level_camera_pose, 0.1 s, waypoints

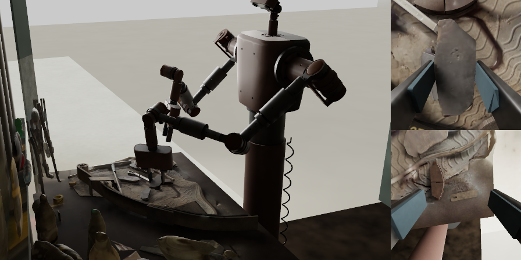R -131 747 1964, -20 98 -5, -25 0 97, 75. L -154 813 1646, 5 97 25, 98 0 -22, 44. Camera 880, 0 34 94, 100 0 0
R467687741480598495475500597075 L462703662505597525598500478044

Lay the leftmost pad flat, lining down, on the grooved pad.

R467687741480598494475501597075 L452703660502597525600500490030
